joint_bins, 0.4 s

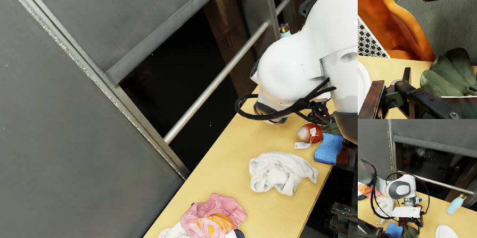R joints 30 79 -50 -102 39 123 -34, 409 -262 91, -56 -28 -78, -3 95 -31, 88. Camera 310 365 743, 69 -44 -58, -72 -52 -46

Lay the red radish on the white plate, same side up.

159 139 105 117 197 118 56 254
